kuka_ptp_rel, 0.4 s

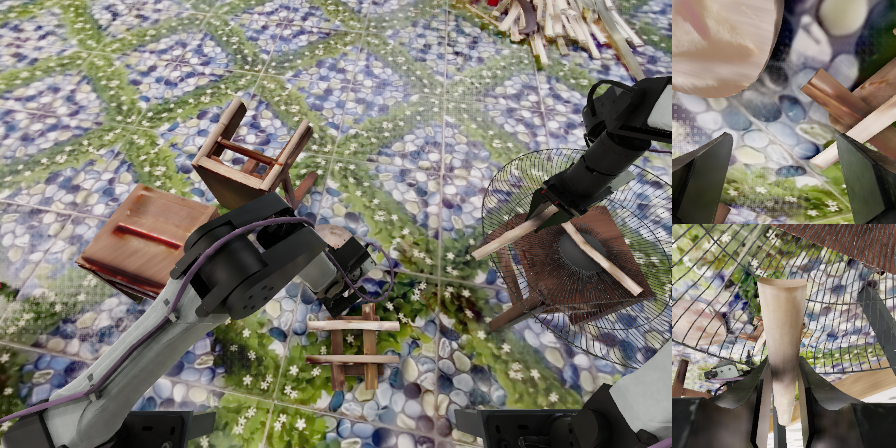R joints -16 124 87 -57 2 47, 347 -388 361, -8 -1 -100, -88 -46 8, 19. L joints -48 162 83 4 -7 7, 291 25 93, 26 -11 -96, -79 -59 -15, 86. Camera 67 1 875, 47 0 -88, 0 -100 0

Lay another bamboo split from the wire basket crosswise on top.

R: PTP_REL {A1 7.27, A2 -0.88, A3 -0.79, A4 -0.11, A5 -0.10, A6 1.69}
R: GRIP(0.0)
L: PTP_REL {A1 2.82, A2 -0.58, A3 -3.75, A4 7.34, A5 -0.04, A6 -3.59}
L: GRIP(86.9)
